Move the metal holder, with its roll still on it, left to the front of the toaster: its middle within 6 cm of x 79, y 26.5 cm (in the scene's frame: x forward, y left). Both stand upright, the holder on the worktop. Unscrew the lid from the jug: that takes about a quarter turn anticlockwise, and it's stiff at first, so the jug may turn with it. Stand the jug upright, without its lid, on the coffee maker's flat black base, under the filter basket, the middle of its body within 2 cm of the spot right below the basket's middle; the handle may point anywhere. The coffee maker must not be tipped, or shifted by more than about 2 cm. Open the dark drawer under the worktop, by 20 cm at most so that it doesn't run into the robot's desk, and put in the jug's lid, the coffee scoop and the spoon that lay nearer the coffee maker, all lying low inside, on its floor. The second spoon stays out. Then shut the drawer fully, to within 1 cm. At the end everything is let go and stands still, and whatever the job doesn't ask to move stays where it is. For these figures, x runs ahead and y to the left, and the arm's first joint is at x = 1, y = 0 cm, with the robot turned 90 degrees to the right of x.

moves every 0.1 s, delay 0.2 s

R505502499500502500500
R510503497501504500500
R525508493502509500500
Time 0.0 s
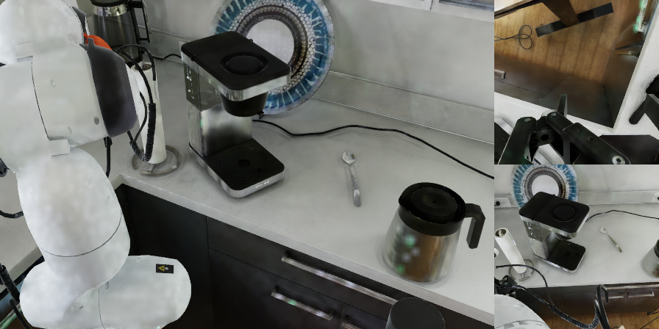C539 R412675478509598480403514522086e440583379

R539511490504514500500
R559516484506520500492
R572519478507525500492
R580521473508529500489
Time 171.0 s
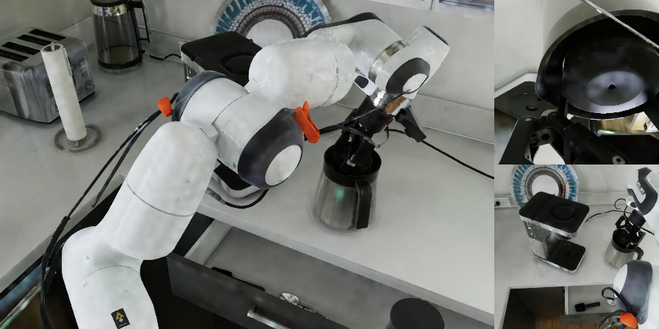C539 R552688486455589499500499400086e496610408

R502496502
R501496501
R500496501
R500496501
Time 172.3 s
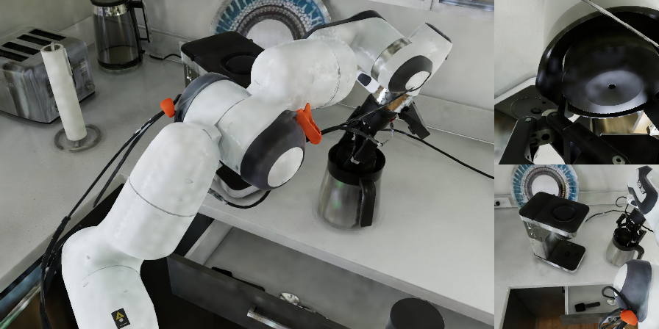C539 R555688487457590500499499400086e497611408

R498500498
R498501498
R497501498
R497501498
R498498498
R498496498
R498488498
R498481498
R500472494499504501490
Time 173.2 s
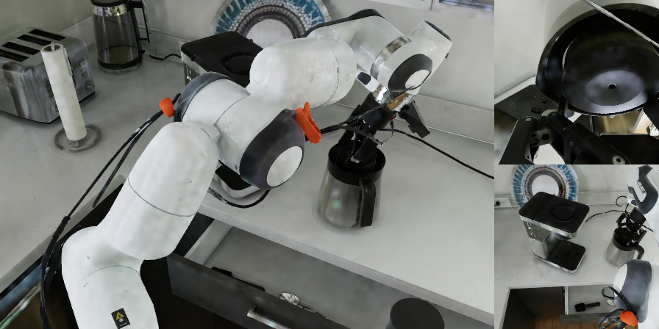C539 R555687487458591500499500400086e497610408

R502465491498508501490
R510465478497517500490
R517469468497525500490
R525479451496534500490
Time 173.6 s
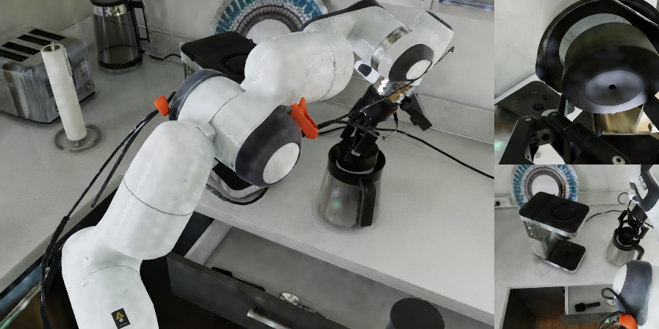C539 R556679486460591501492498400086e495607406

R529489439495541499490
R532501433495545498490
R530509432495546498490
R525521436494547497490
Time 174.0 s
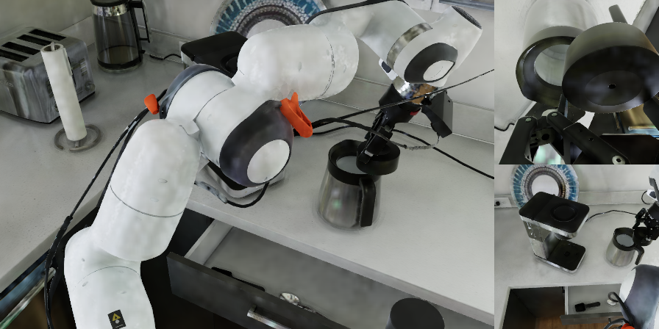C539 R565674473464593509461494408085e492602400

R522531441494547497490
R520542446494547497490
R519550448494547497490
R519553449494547497490
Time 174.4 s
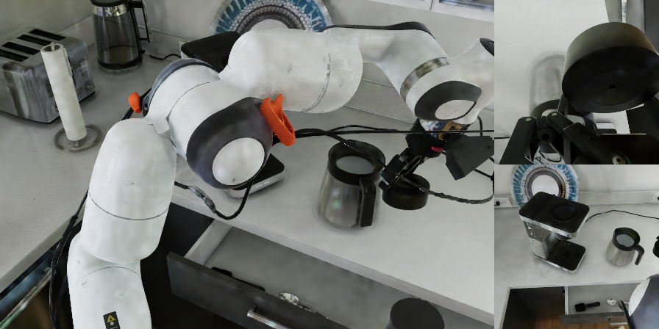C539 R577679452475595518423491437085e486596391

R520554449495547497490
R521553449495547497490
R523552449495547496490
R523552452495545496490
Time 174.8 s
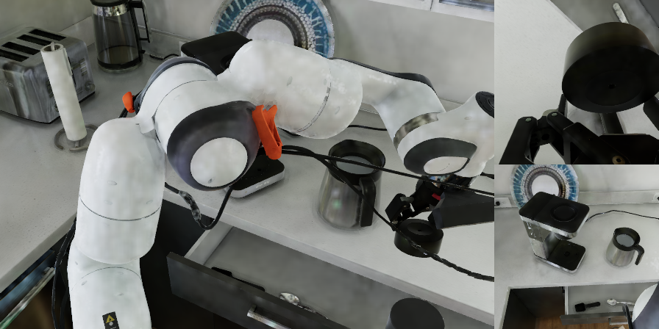C539 R586698433490598520401493488085e484593388

R524553455495544497490
R521558465496536498490
R519565474496528498490
R514572488497517499490
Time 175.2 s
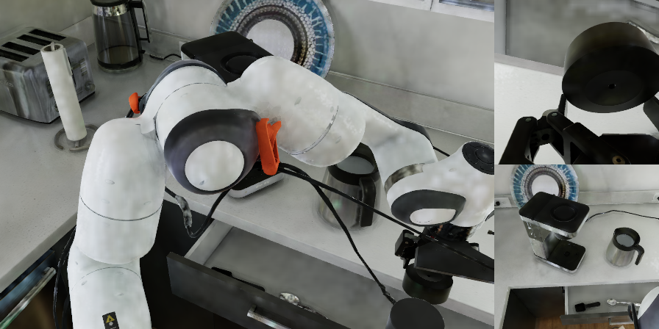C539 R593712417503599516406498533085e486595387

R510577499498510500490
R508580505499504500490
R508581508
R507579509
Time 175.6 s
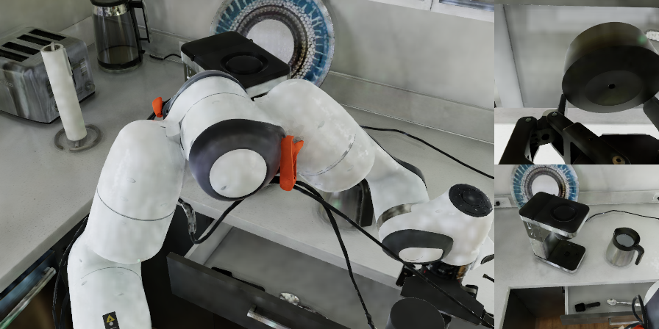C539 R594730412506599513411500546085e493599389

R508576509
R510567508
R512559508502498500490
R514548507503498500490
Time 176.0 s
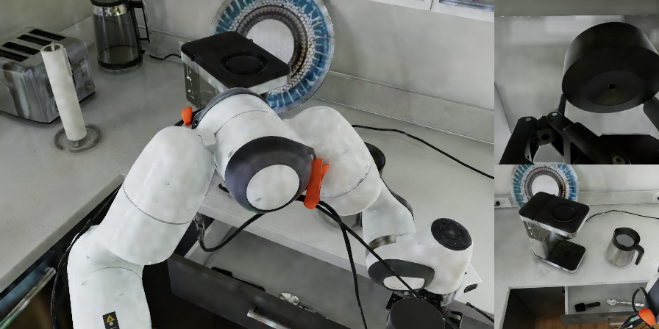C539 R593751412506599511413500549085e502609393

R513539508503498500490
R513528508503498500490
R512521509503498500490
R511514509502498500490
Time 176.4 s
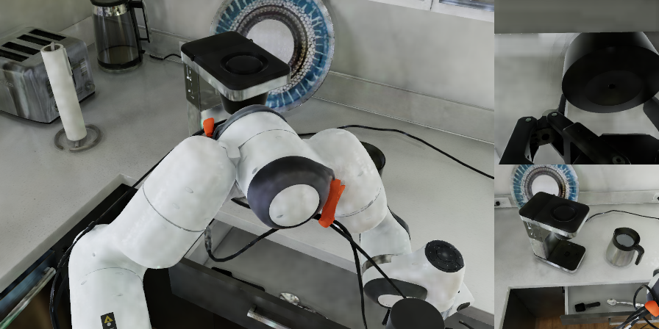C539 R593763412506599511413500549085e509616394

R510511509502498500490
R509510509502497500514
R508510509502498500500
R507510508502498500500
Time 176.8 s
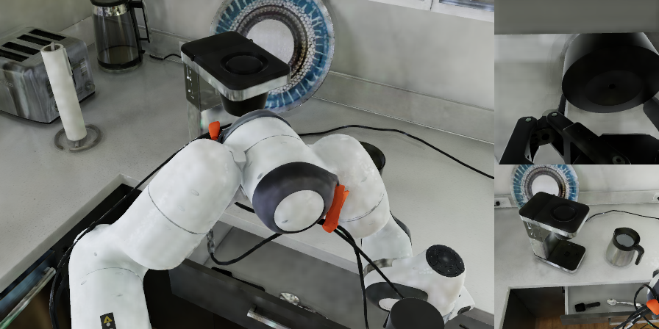C539 R594765412506599511413500549085e510618394

R507511508502498500500
R506510507502498500500
R505508504
R503504502
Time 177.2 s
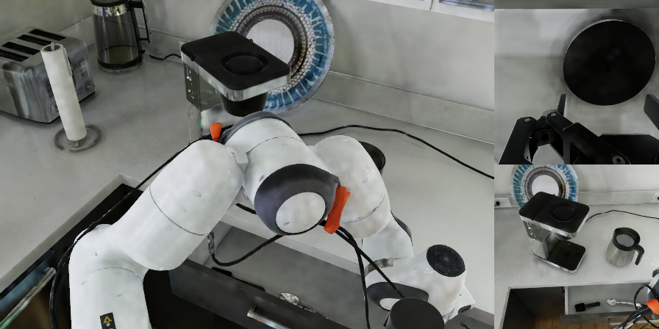C539 R595766414506599512412500548087e511619394

hold
hold
R499497500
R498498500
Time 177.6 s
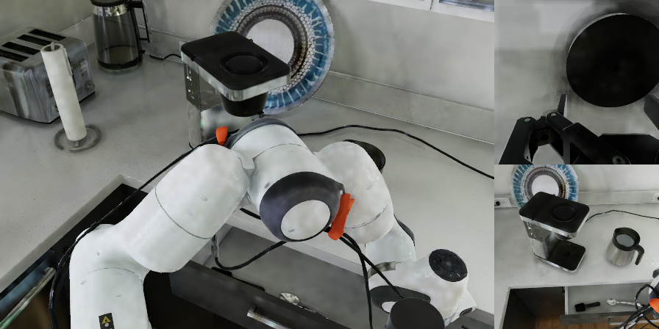C539 R596769414506599513412500547087e512622394

R497498500
R497498500
R498498499
R498498499
R498498499
R498498499
R498497500
R499497501
R499492502
R500487504
R497473503
R492461501
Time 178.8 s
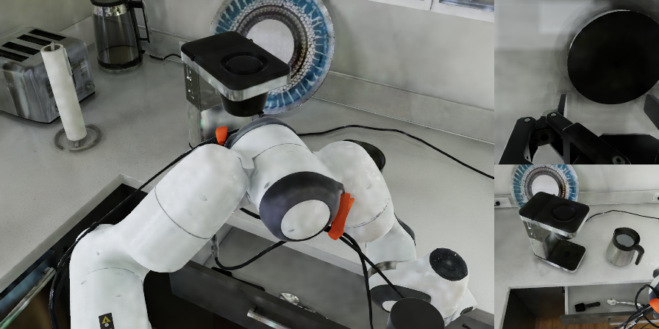C539 R597768415507599513412500547087e512621394

R481446495
R470435490
R457432482500500502492
R447433477502500501492
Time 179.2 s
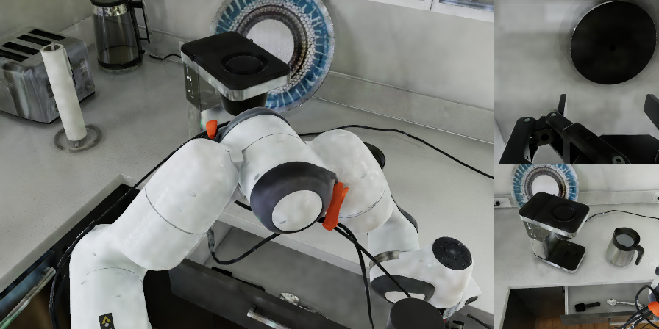C539 R597758415508599514412501547087e508615392

R436445468508500498468
R430456461513500495475
R429472454517500492460
R445484460511500493460
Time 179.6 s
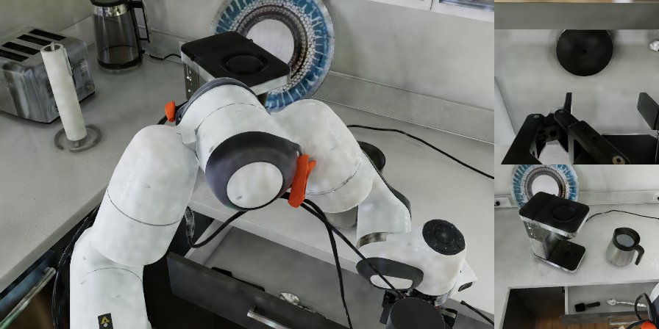C539 R584739409510597522412498547066e493599386

R448491459511499492466
R464494475507499494475
R464503472507499494466
R462510467507499495476
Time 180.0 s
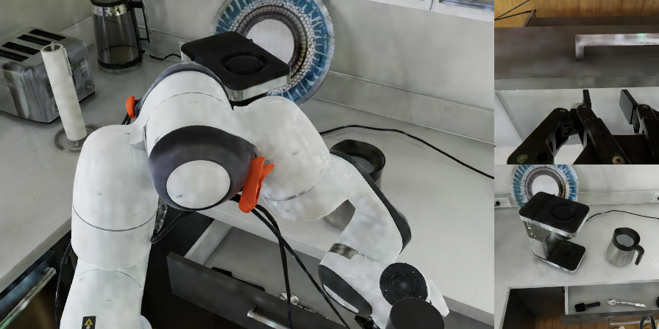C539 R570736398517593534412498548035e483591378

R465523469505498497479
R471533473504498499488
R484538486
R495543497
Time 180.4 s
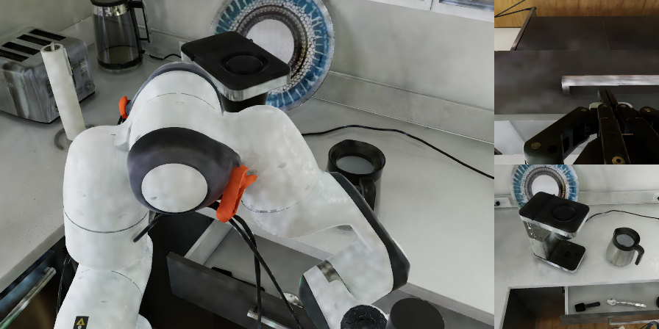C539 R559740388521590539412500548002e480590375

R502539502
R508533503
R512523502
R512515500
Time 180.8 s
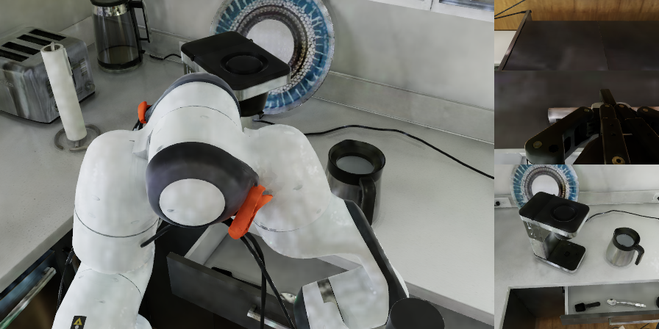C539 R554749385521589541412499547000e486593373

R512509500
R510506499
R509505499
R508505499
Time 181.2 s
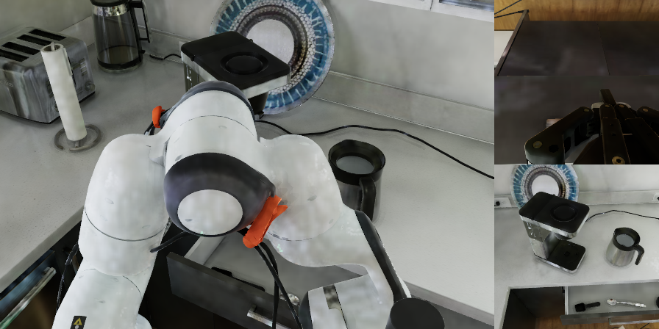C539 R555753386520589541411498546000e490595372

R507505499
R505505499
R503504500
R501502500
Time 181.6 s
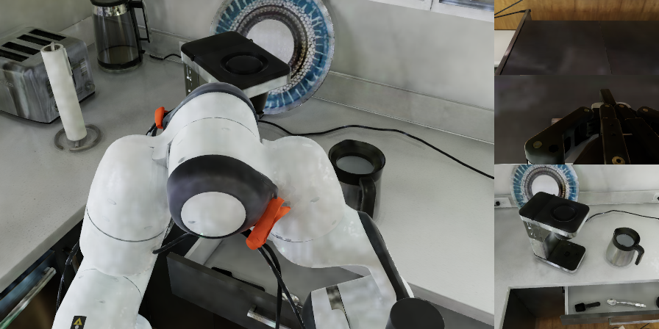C539 R556753386521589541412499547000e491596372

hold
hold
R499498500
R499498500
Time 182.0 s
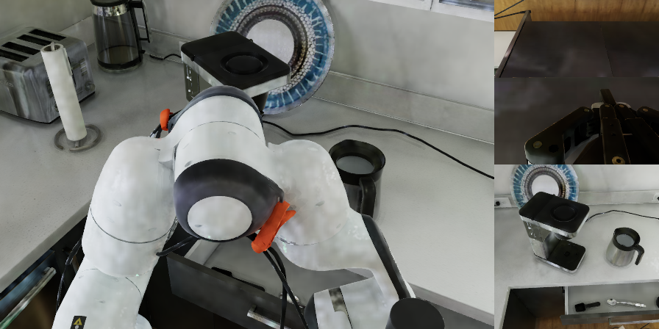C539 R557754386520589541412499547000e492597372

R499498500
R499498500
R499498500
R499498500
R499498500
R500498502
R502498504
R506498512
R510498518
R516498530
R521499538
R526501548
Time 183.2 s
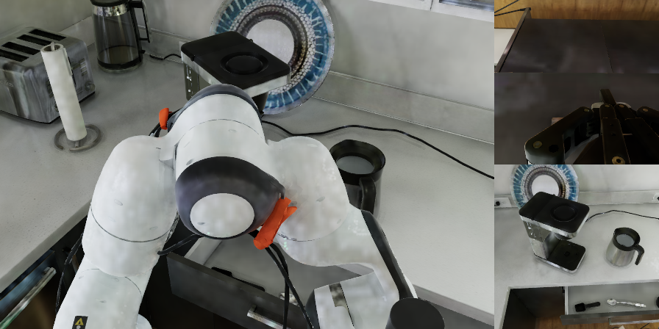C539 R558754389521589541411499546000e493597373

R533501560
R539500571503502500500
R542500578504501500500
R542500577504501500500
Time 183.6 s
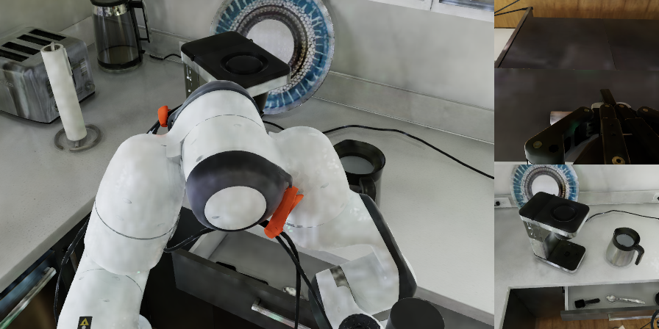C539 R563754397521590538411501546000e494598378

R540500573504501500500
R535500563504501501500
R531501552503501501500
R526502540
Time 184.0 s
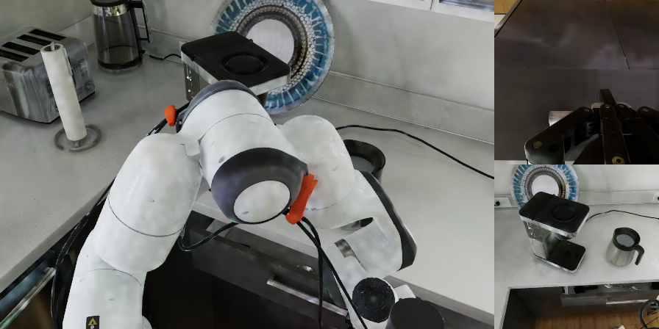C539 R572753415521590539411501546000e498602384

R522504532
R519505525
R517506521
R515505517
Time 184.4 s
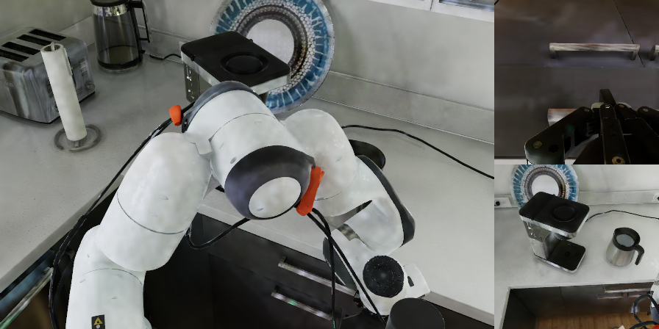C539 R577752427521589540411500546000e500605389

R513505515
R511504512
R510503509
R509503508
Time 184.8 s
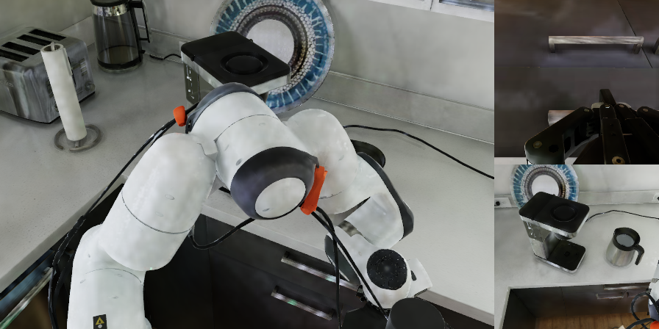C539 R579753431521589540411500546000e501606390

R508502507
R508502507
R508502507
R508502507
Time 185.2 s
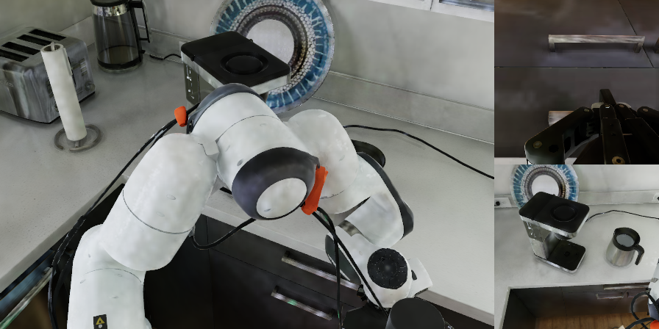C539 R580753431521589540412500547000e502607390

R507501507
R505499506
R504497506
R503496506
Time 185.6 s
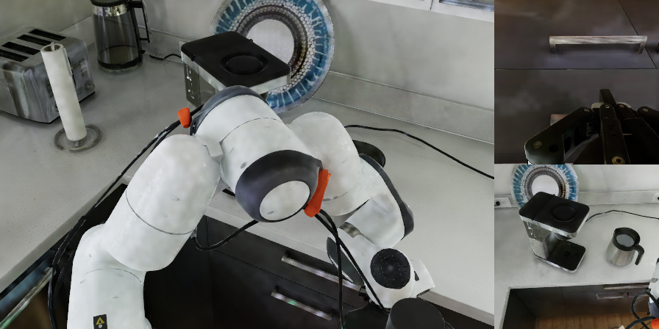C539 R581755431521590539412499547000e503608391

R502495506
R502495506
R502495506
R502495506
R502495506
R502495506
R502495506
R500492502
R497490498
R490481489
R483472480
R475454476499499501514
R466438473497499503506
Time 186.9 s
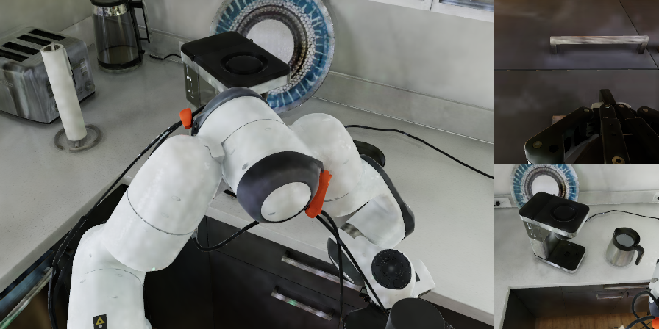C539 R581755431521590539412500548000e502607390

R460422482494498504513
R454413491492497506505
R453413504491492506518
R454417511492488506511
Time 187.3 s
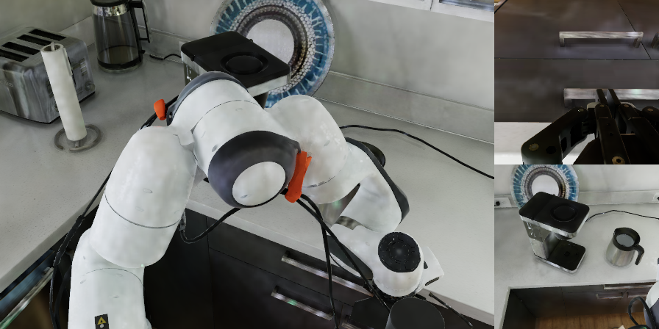C539 R581740428520591536411501546013e492599389

R461424517492483505521
R469430520493480505513
R476435524494477505522
R483437529495475505514
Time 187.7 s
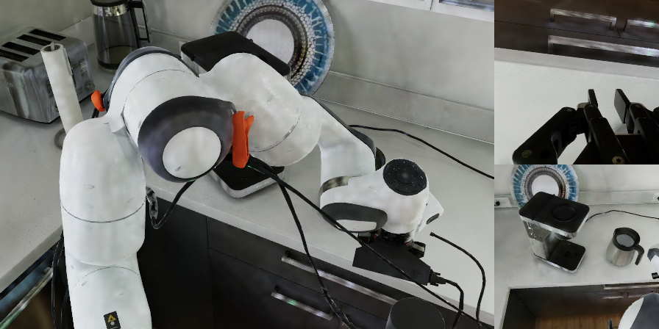C539 R575713437513594531406502533031e474588386

R486446533500475504514
R487454536505474503506
R486469534512475503505
R485480533517476504500
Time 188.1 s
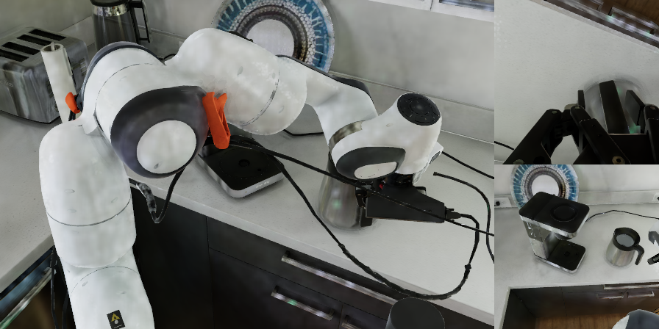C539 R572692450505595530400502510053e467586385

R487492524517481504500
R490499517514485503500
R492505506509490503500
R494506499505494503500
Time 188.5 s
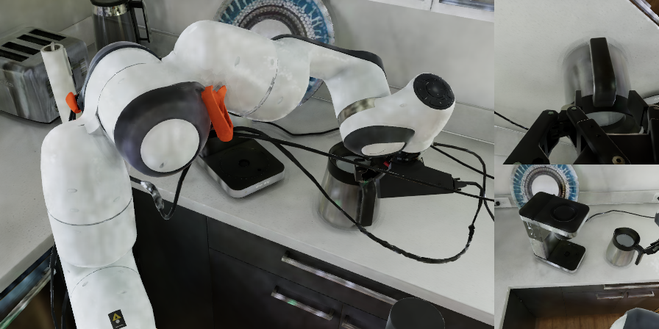C539 R569683461497590543401501490056e468586386

R494506494503496503500
R494505493503497502500
R493504492503497502500
R493505492503497502500
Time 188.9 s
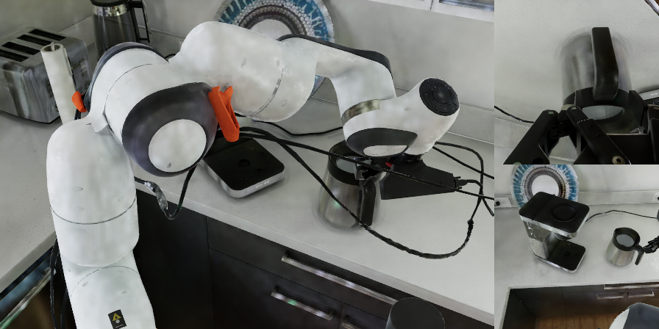C539 R569683464494588546401501485056e469587386

R494505492502498502500
R495505493
R495504496
R495502499
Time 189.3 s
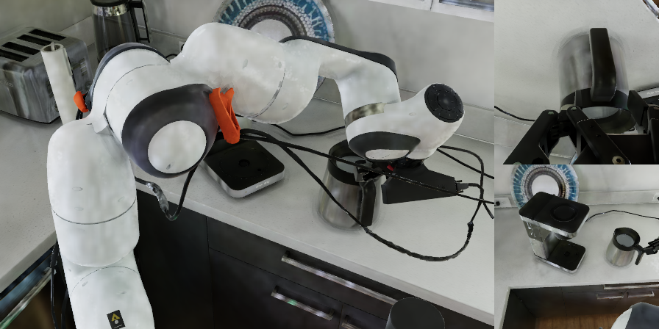C539 R569683462492587548401500483056e470587386

R496500501
R498498501
R498498501
R499497501
